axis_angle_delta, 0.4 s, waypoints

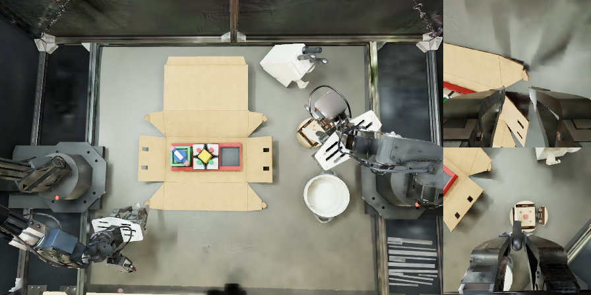R 105 -224 166, 26 15 -95, 64 -77 5, 13. L -84 250 54, 37 -31 -87, -2 94 -35, 27. Camera 4 4 860, 10 3 -99, 2 -100 -3

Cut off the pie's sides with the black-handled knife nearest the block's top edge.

right position: 0.0 0.2 -1.1; rotation: 0.91 -0.11 0.39 0.1; gripper: 0.0
left position: 0.0 0.0 0.0; rotation: 0.59 0.14 -0.79 0.1; gripper: 2.8
